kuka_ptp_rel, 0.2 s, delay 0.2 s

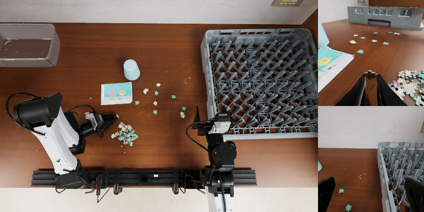R joints -1 1 1 -5 -4 1, 246 -240 176, 99 5 -9, 5 -100 -2, 94. L joints 13 133 10 88 74 31, 252 137 27, 44 -89 -14, -89 -45 3, 16. Camera 32 -45 885, 30 -1 -95, 0 -100 1

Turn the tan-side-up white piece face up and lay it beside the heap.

L: PTP_REL {A1 0.02, A2 0.18, A3 0.01, A4 0.59, A5 -0.16, A6 -0.48}
L: GRIP(14.4)
